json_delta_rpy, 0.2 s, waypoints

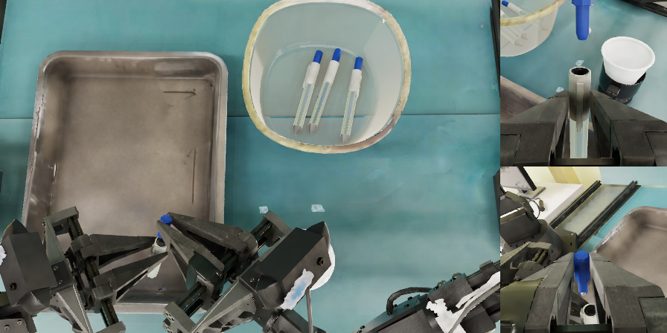R -70 79 257, 63 76 -16, 67 -64 -39, 11. L -87 106 176, 40 -85 -34, -88 -46 11, 14. Camera -157 -4 812, 26 0 -97, 1 -100 0

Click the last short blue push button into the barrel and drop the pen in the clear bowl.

{"right": {"position": {"x": -1.7, "y": 0.0, "z": -13.5}, "rotation": {"roll": -1.4, "pitch": -1.2, "yaw": 0.0}, "grip": 0.00}, "left": {"position": {"x": 0.0, "y": 0.2, "z": -0.1}, "grip": 0.00}}
